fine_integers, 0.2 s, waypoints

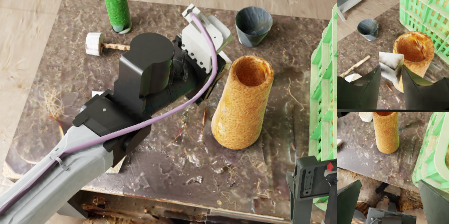R 154 -203 368, 85 15 -50, 18 -98 0, 87. L 372 -75 285, 65 -71 -26, -75 -66 -6, 30. Camera -3 -17 868, 44 4 -90, 2 -100 -3
15350,-20251,36804,-26401,-2378,-15179,8700,37150,-7478,28549,19714,-9449,15518,3016

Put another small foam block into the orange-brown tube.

15342,-20243,36825,-26394,-2317,-15240,8700,37241,-7805,30469,19439,-8738,16495,0
